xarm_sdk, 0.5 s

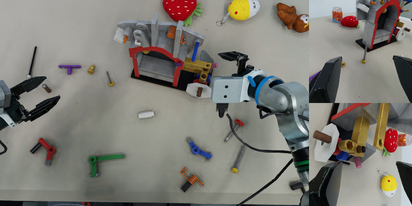R 363 -193 137, 64 47 -60, 67 3 74, 68. L 321 197 129, 63 -77 -13, -76 -64 10, 62. Camera 80 -42 663, 36 0 -93, 0 -100 0
right.set_servo_cartesian([362.9, -192.6, 136.9, 129.2, -17.3, 112.5])
right.set_gripper_position(701)
left.set_servo_cartesian([320.7, 196.7, 128.8, 141.2, -80.6, -11.3])
left.set_gripper_position(641)

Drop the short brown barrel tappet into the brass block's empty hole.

right.set_servo_cartesian([338.1, -171.1, 176.3, 119.7, -38.9, 109.9])
right.set_gripper_position(850)
left.set_servo_cartesian([321.1, 236.4, 87.7, 169.3, -68.8, -18.3])
left.set_gripper_position(521)
